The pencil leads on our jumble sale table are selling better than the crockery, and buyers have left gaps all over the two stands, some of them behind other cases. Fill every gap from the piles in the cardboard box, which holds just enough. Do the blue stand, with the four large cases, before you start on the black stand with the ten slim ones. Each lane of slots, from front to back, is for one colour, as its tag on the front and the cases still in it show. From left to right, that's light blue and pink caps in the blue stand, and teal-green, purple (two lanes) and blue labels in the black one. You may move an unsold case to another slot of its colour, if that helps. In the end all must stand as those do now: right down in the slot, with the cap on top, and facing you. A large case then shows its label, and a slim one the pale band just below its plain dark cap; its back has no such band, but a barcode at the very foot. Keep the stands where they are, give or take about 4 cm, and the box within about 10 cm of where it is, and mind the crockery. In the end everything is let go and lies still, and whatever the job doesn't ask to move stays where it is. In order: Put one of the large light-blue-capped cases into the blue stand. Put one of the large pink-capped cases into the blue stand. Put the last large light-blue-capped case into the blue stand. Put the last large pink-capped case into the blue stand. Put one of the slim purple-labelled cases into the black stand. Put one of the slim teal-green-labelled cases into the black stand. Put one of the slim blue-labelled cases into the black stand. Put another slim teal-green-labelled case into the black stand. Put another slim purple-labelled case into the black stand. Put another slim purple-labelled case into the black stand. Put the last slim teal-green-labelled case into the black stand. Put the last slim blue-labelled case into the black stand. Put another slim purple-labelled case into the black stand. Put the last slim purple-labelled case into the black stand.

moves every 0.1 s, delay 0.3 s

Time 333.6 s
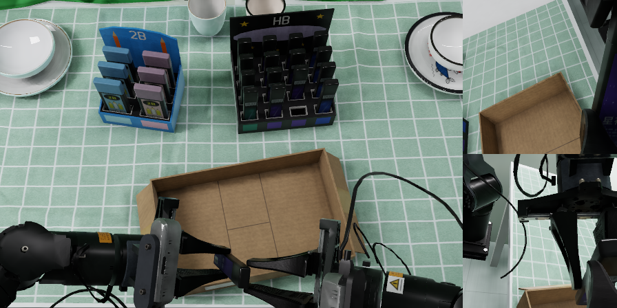C566 R505644278407531522510464593022 L497662284590543511493537407022

hold
L500500501500499500518
L500500501500500500518
L500500500500500500514
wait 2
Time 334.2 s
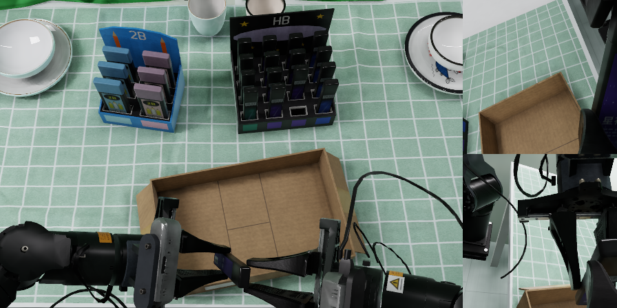C566 R505644278407531522510465593022 L497662284590543511494537407031

hold
L494497500
L488494499
R499501503498501499490 L479492496497499503500
R498502505496502498490 L473493490492498506500
R497506512491505495490 L475499489486495509500
